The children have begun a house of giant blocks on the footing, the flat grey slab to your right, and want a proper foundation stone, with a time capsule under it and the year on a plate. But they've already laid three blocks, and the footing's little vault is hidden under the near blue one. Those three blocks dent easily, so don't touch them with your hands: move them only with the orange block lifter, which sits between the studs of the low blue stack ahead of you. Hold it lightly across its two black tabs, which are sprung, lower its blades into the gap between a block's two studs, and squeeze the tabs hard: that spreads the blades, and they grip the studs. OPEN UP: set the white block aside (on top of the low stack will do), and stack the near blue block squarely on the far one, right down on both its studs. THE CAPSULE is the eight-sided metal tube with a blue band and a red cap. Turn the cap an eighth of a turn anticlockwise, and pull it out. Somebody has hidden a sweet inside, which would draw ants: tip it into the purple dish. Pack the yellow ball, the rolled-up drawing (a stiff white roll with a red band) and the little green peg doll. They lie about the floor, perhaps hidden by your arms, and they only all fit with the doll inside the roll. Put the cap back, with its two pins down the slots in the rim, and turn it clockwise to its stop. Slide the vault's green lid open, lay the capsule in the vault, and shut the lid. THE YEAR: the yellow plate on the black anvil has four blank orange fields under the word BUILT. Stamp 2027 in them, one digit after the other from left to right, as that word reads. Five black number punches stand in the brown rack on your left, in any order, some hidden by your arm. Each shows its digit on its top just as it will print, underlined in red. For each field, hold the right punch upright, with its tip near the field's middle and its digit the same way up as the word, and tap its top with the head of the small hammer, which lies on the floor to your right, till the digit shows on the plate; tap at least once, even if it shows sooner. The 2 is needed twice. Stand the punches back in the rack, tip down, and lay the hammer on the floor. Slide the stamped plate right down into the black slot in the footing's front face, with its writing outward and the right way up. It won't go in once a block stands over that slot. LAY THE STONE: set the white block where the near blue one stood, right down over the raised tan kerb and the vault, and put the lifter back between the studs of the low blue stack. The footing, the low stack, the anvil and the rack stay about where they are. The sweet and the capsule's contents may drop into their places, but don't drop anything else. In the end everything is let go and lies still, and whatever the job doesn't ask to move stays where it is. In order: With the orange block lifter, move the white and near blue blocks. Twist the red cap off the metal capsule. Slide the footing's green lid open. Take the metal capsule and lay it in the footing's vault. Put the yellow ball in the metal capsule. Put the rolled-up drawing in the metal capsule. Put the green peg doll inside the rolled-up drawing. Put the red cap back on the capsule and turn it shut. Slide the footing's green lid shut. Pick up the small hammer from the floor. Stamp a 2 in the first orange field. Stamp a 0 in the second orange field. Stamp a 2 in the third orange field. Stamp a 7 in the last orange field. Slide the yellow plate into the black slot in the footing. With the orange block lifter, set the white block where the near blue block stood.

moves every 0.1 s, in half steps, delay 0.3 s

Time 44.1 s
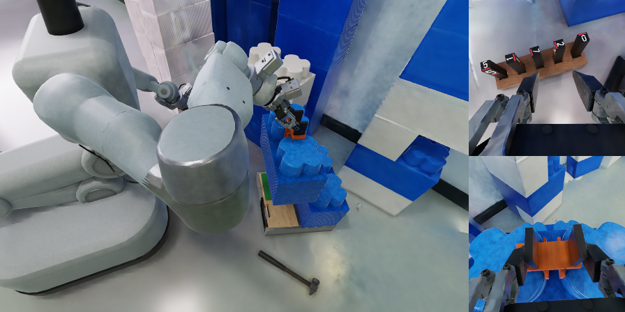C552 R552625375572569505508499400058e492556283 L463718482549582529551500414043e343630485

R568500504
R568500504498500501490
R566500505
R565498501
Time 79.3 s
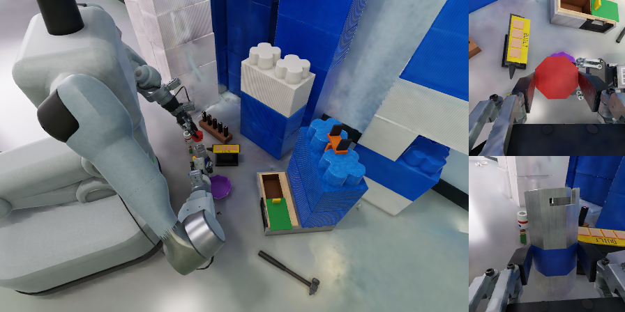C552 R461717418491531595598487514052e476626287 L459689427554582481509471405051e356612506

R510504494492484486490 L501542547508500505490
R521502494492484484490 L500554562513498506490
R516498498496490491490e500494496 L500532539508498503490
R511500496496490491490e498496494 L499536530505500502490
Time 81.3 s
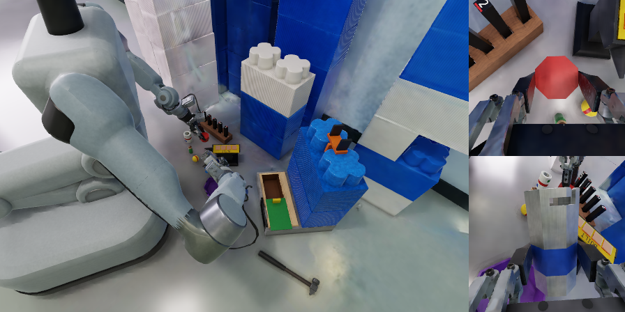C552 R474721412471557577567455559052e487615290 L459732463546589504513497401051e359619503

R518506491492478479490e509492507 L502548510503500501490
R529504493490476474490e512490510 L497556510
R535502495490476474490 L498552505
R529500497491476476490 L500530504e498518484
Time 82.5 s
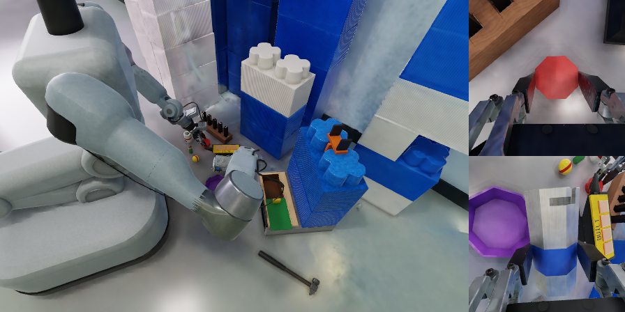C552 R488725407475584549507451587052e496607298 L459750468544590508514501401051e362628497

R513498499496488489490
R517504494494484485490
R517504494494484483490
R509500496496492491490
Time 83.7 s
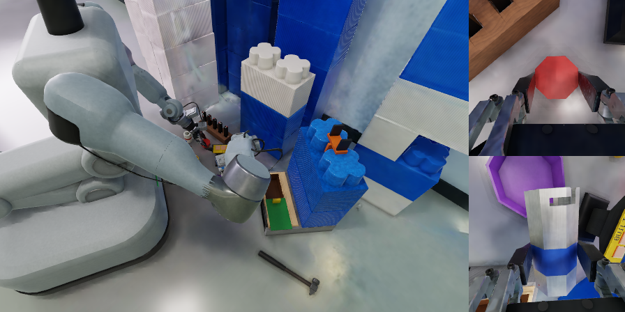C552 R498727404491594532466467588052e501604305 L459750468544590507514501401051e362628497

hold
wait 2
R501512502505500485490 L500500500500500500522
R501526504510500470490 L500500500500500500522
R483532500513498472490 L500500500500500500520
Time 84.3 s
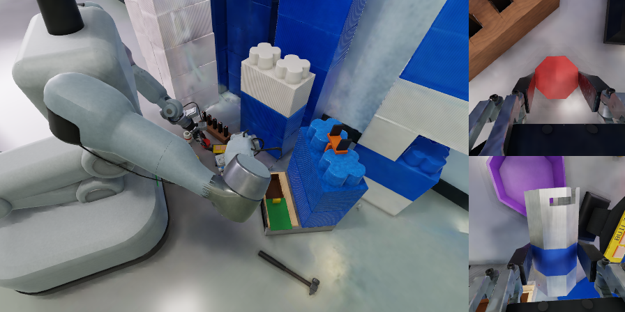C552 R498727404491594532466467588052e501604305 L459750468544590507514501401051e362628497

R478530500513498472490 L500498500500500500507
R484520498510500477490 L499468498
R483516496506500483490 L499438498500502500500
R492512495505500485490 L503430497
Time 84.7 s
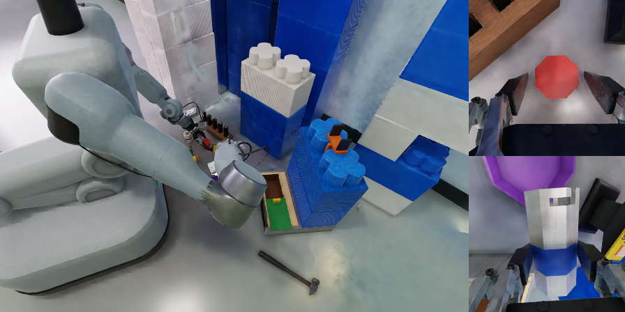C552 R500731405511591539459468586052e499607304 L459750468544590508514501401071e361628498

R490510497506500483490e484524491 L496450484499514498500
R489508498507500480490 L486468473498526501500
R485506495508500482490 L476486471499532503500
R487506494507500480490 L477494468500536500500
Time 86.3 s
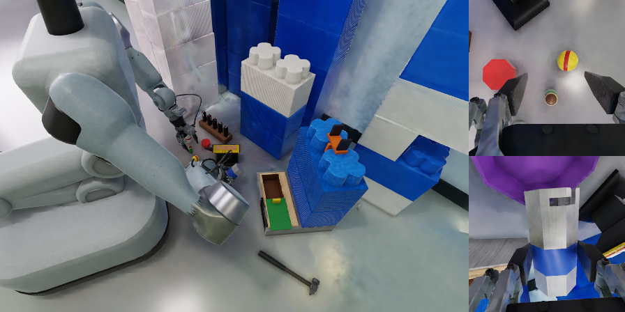C552 R496734404542575551448474581052e490620300 L444739448535590475442500418072e363611509

L492500490500514500500
L493500492502512499500
L492498490500512500500
L492498490500510500500
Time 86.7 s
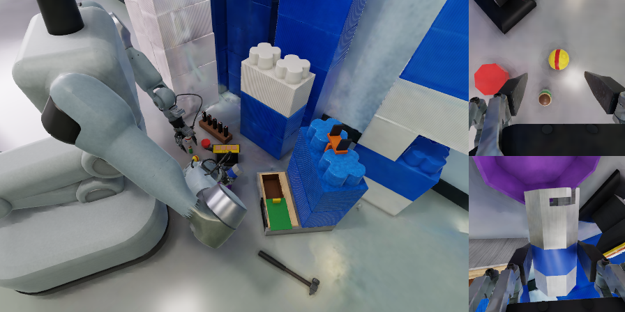C552 R496734404542575551448474581052e488621299 L442739446532591472436500423072e364611509

L500498496
hold
hold
hold
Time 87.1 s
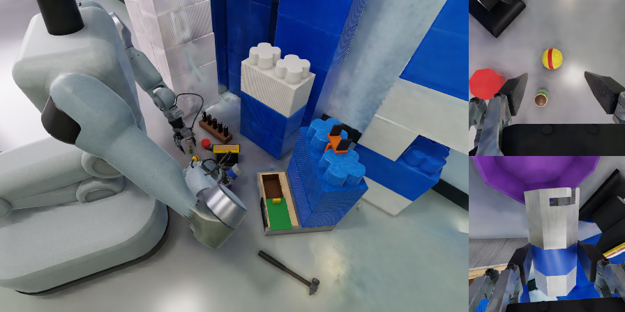C552 R496734404542575551448474581052e488621299 L440739445530591471430500428072e364611510

R503488501495500515490 L512516493
R505478502488500530490 L521534488
R516460515492502531490 L523544487
R514458520496504529490 L521546492
R501470513499508530490 L516546492
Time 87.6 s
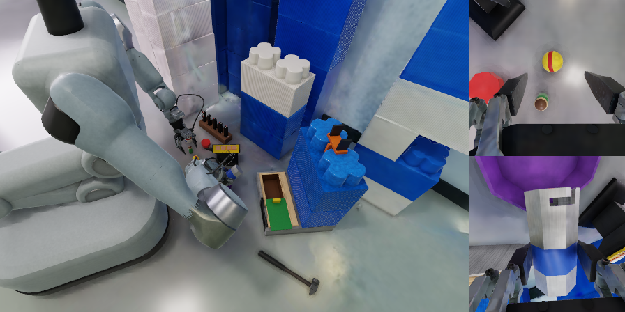C552 R495735403535580548450473582052e489619298 L442741443531590470430500429072e365613509

R498476511503512529490 L514548491
R491482510507514529490 L507530495
R488486509511518528490 L503510501
R484490508511520528490e483508477 L501500504
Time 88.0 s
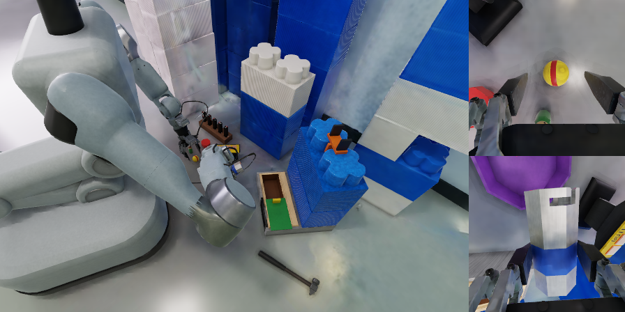C552 R495729405517588544461465585052e492613296 L446750440530591470430500429072e369621505

R477494507511520528490
R476494509511522530490
R477494507511522530490
R478492509513522527490
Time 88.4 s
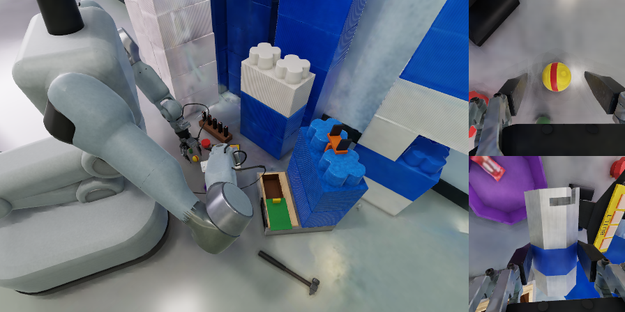C552 R492726407505587549481453586052e490613293 L446752440530591471430500429072e370624504

R477494507513522527490
R475494507511520530490
R477494507511520530490
R479492508511522528490
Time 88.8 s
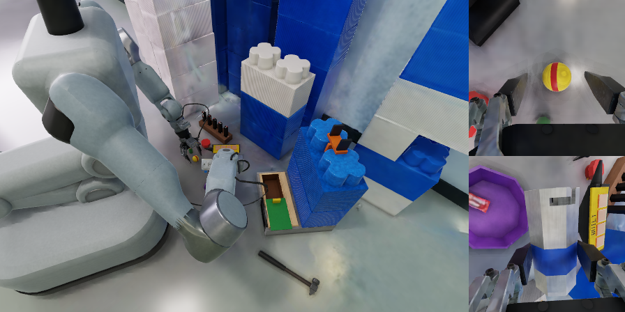C552 R487724408495583556506444583052e487614289 L446752440530591471430500429072e370624504

R477494507511522528490
R473494508513520529490
R474494506511520530490
R476496505511522530490
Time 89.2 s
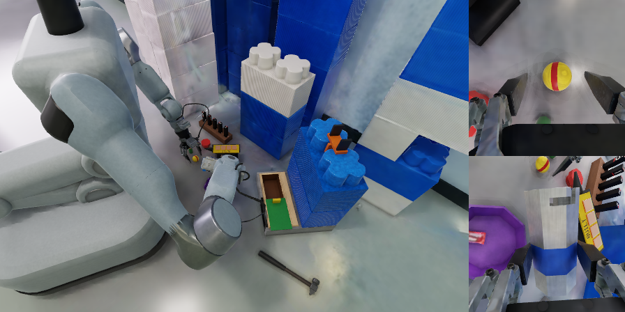C552 R482723410487576564530441575052e484616286 L446752440530591471430500429072e370624504

R476494509511522530490e471520485
R474494506511522530490e471520485
R475492507511522530490
R474494506511522528490
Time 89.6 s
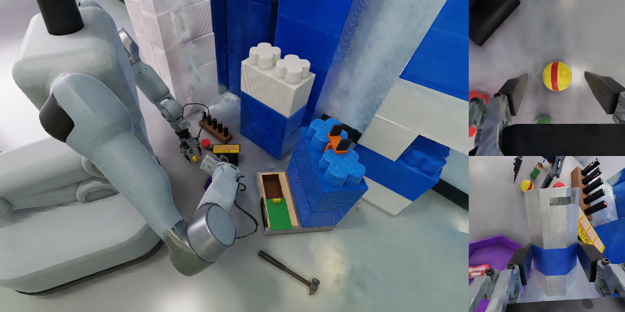C552 R477721412483566573553444564052e480618284 L446752440530591471430500429072e370624504

R473494508511520530490
R472494506511520530490
R475494507513522529490 Le508496505
R472492511513522529490 Le508496505
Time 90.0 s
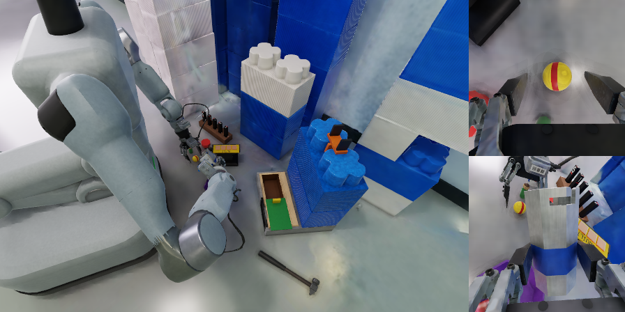C552 R472720413482556581573453549052e475622282 L446752440530591471430500429072e370624504

R471496509511520530490
R474494510511518528490
R479494508509516522490
R481494507507514519490
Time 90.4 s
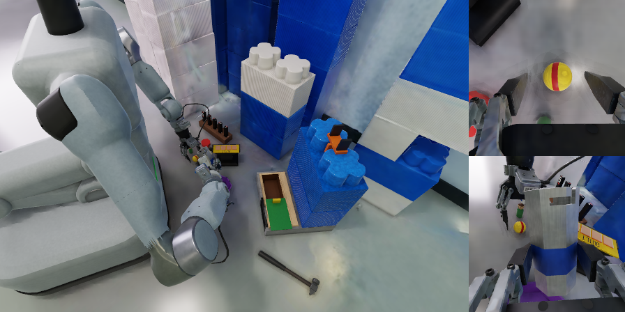C552 R468718415485545588588466533052e471625281 L447752440530591471430500429072e371623504

R483494506509512518490e475516497
R483494506509512518490e475516497
R483496506507512519490
R485494506506510515490
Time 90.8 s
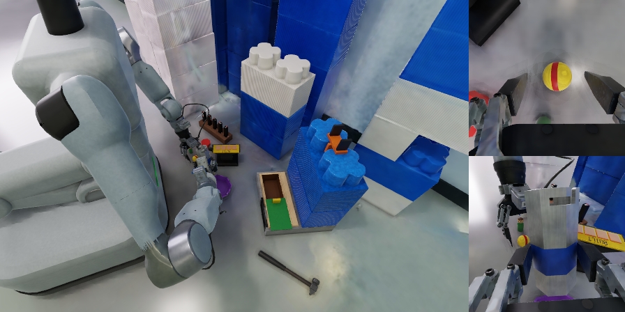C552 R464717416488538592596479521052e467627280 L446752440530591471430500429072e371623504

R491496505503504507490
R497496503
R500496504
R500496504
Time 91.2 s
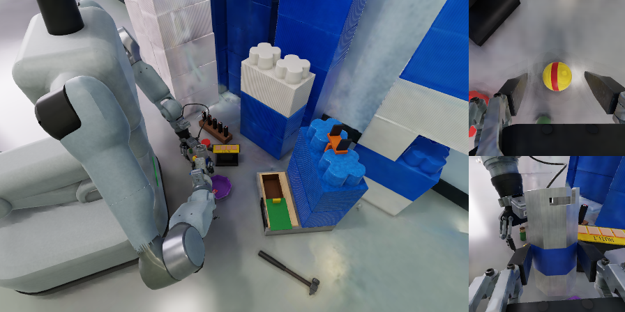C552 R462717417491533594598489513052e464630280 L446752440530591471430500429072e371623504

R499496503
R497494503
R498494505
R498494505
R499496503
R499496503
R499496503
R499496503
R499496503
R499496503 L500500500500500500494
R499498503 L500500500500500500494
L500500500500500500488
L500500500500500500488
L500500500500500500488
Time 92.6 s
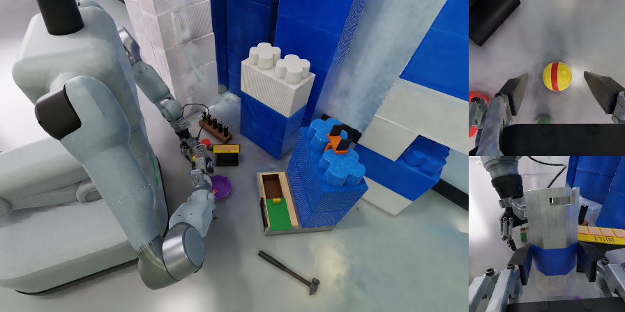C552 R461716417491533594599489513052e464630280 L446752440530591471430500429069e371623504

L500500500500500500488
L500500500500500500488
L500500500500500500488
L500500500500500500488
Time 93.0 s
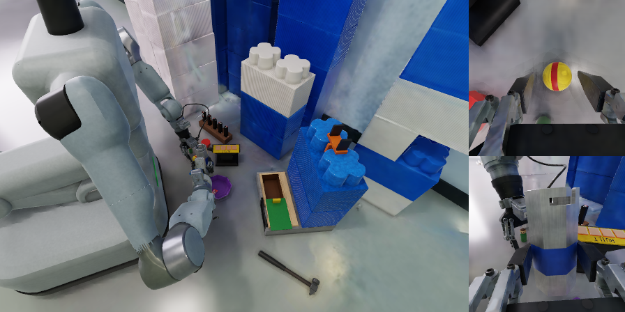C552 R461716417491533594599489513052e464630280 L446752440530591471430500429054e371623504

L500500500500500500488
L500500500500500500488
L500500500500500500488
L500500500500500500488
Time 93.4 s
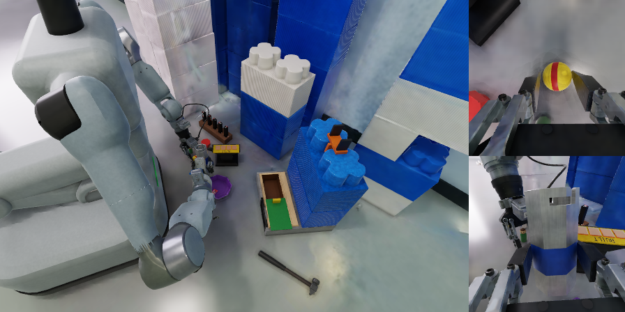C552 R461716417491533594599489513052e464630280 L446752440530591471430500429039e371623504

L500500500500500500494
L500500500500500500494
L500464500500500500494
L500428500500500500504
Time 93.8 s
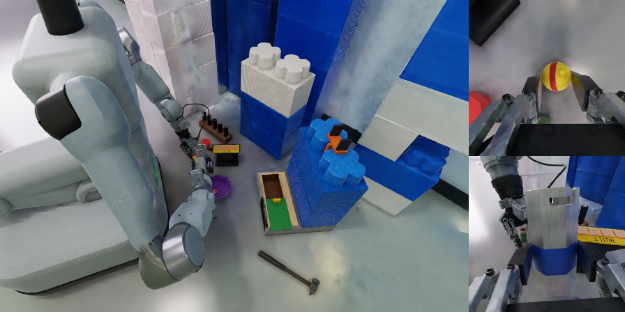C552 R461716417491532594599489513052e464630280 L446752440530591471430500429035e371623505

L505410496497498499500
L506410489495494498500
L501418480490486497500
L496424474486480497500
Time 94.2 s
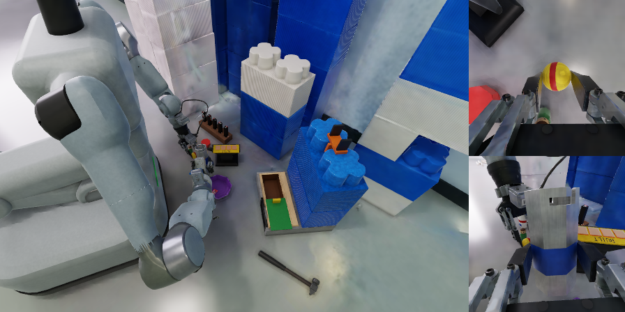C552 R461716417491533594599489513052e464630280 L446744441530591471430500428035e369618507

L494428468482474498500
L494428468482472498500
L493430464482472498500
L491430465482472498500
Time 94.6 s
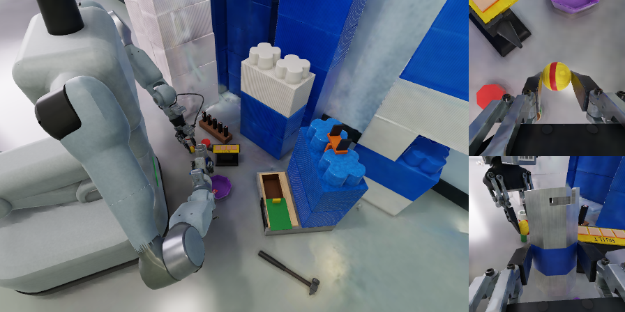C552 R461716417491533594599489513052e464630280 L446728437535588468440495420035e364609510

L493430464480472497500
L493430466480470497500
L492432467482470498500
L491432465482472498500
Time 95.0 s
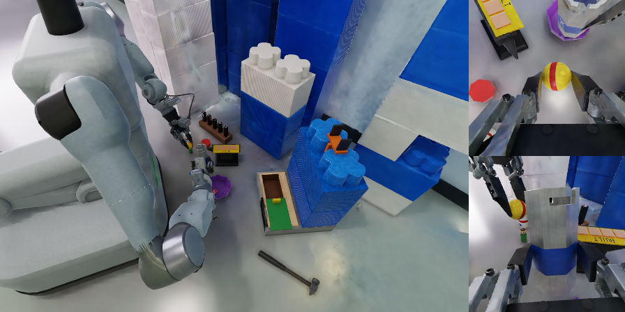C552 R461716417491533594599489513052e464630280 L445714431544583465459484410035e359602512

L505442468485478499500
L518454474489484500500
L530472482495492498500
L525488488
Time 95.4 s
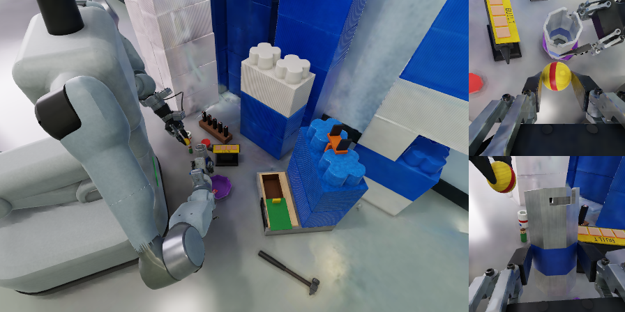C552 R461716417491533594599489513052e464630280 L444700425552578466479473406035e357596513

L523496498
L520498501
L519500499
L519500499
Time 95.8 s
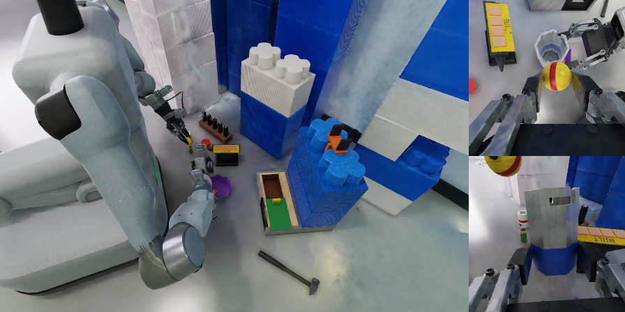C552 R461716417491533594599489513052e464630280 L449696422554577465483470406035e357598512

L517500500
L515500501
L509500501
L505500502
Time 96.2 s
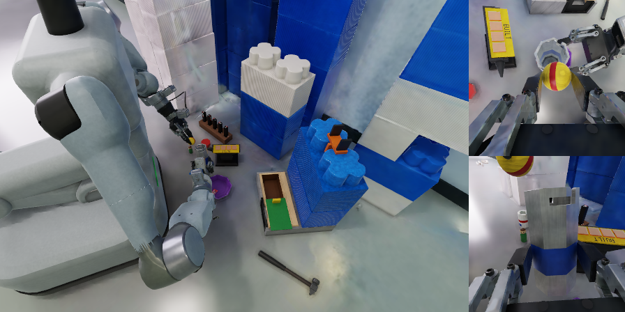C552 R461716417491533594599489513052e464630280 L452695421554577465483470406035e358601512

hold
hold
hold
hold
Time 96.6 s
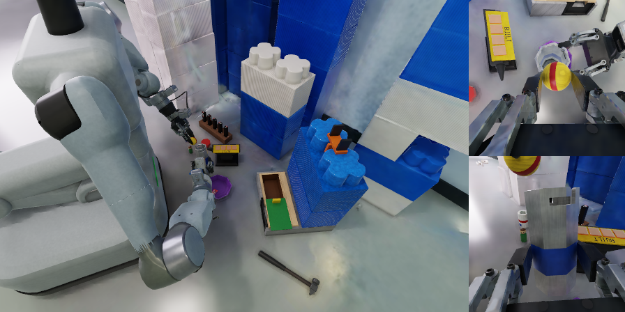C552 R461716417491533594599489513052e464630280 L453695422554576466483470406035e358602511

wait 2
L515500499
L528500496
L527498498
L522504500
L519508499
L518508497
L510504498
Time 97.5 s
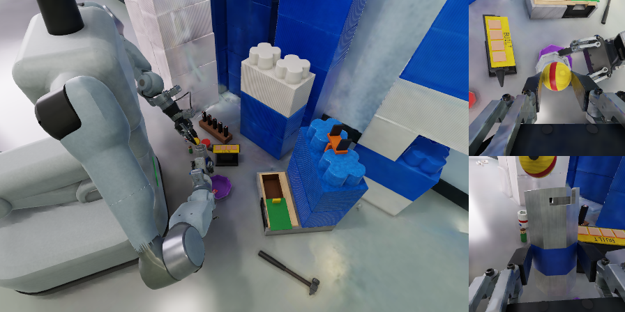C552 R461716417491532594599489513052e464630280 L457695421554576465483470406036e360606510

L504508499
L501512497
L501514497
L500514496
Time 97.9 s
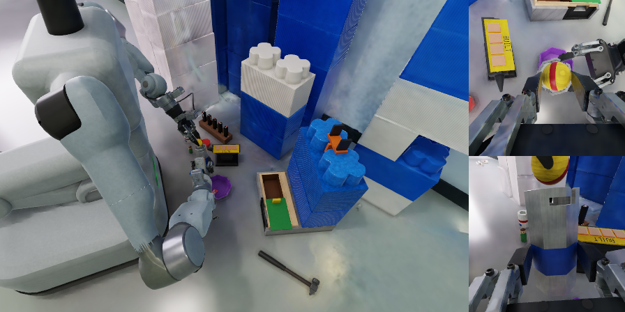C552 R461716417491532594599489513052e464630280 L460697420555576466483470406036e361609509

L499510498
L499504498
hold
hold
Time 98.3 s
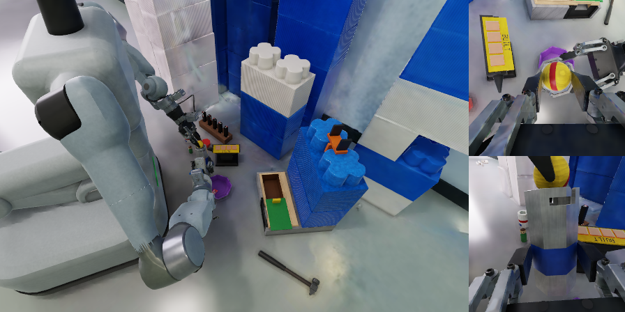C552 R461716417491532594599489513052e464630280 L461699420555577466484470406036e361611508

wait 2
L498500501500498500514
L498500501500498500513
L499500498500500500509
hold
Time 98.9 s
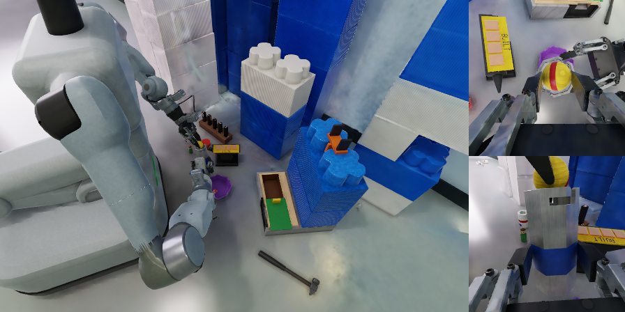C552 R461716417491532594599489513052e464630280 L461699420555577466484470406037e361612508

hold
hold
hold
hold
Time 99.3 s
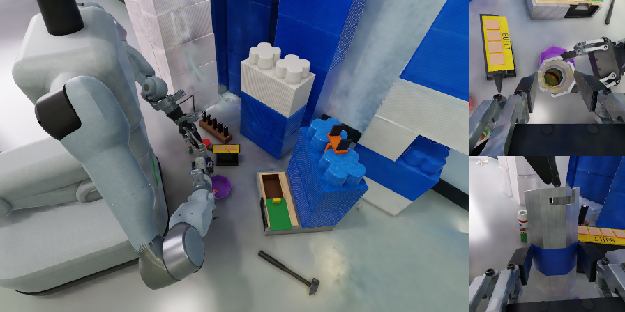C552 R461716417491533594599489513052e464630280 L461699420555577466484470406047e361612508

hold
L488474520500496500526
L477450541503492501526
L471478552506486504518
L468516546505482507505
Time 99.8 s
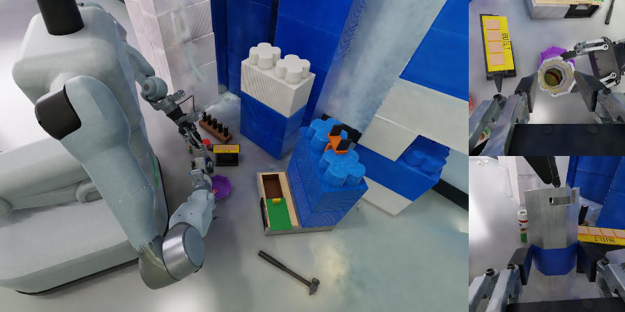C552 R461716417491533594599489513052e464630280 L460699420555577466484470406050e361610509

L461540549506480510500
L472530534505488507500
L474528533504486505500
L470536546507480506500
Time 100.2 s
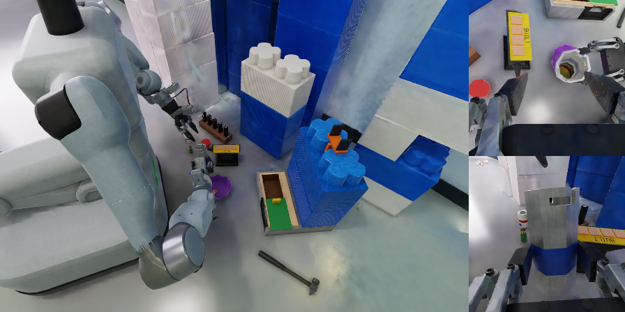C552 R461716417491533594599489513052e464630280 L455697430556579475495473404072e358601512

L461546554508480510500
L472530534503488507500
L474530538505486507500
L469536548507480508500
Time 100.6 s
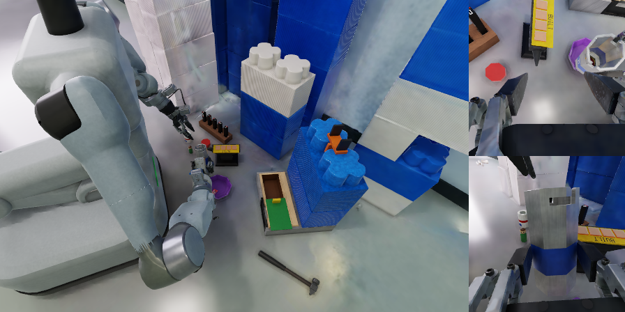C552 R461716417491533594599489513052e464630280 L450703439555582485508477403072e356600512

L461546554506478510500
L474530532502486506500
L473530536505486507500
L468536546507482508500
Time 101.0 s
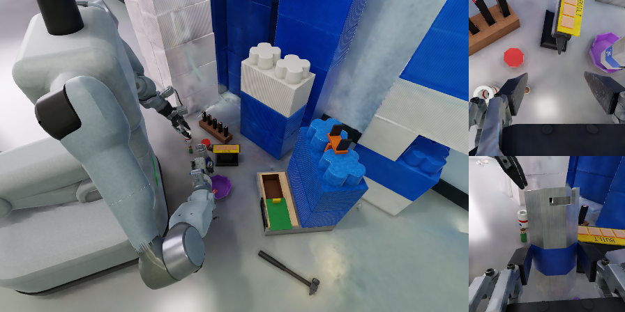C552 R461716417491533594599489513052e464630280 L444710447552585495521482404072e355599511

L462544553507480508500e485512489
L474530533504486505500e486508490
L474530538505484507500
L471536547507480506500
